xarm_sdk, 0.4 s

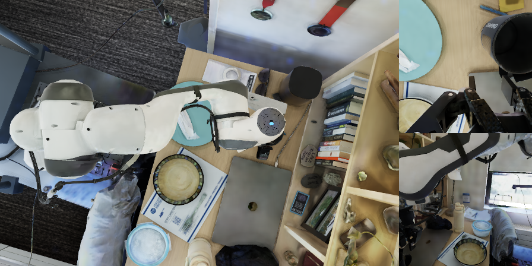R 604 182 242, 1 -2 -100, 100 -1 1, 40. Camera 468 56 1367, -3 7 -100, 95 30 -1
arm.set_servo_cartesian([604.3, 182.0, 242.1, 179.7, 1.0, 89.3])
arm.set_gripper_position(387)

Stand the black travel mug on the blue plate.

arm.set_servo_cartesian([624.2, 210.2, 237.2, 180.1, 0.1, 89.3])
arm.set_gripper_position(382)
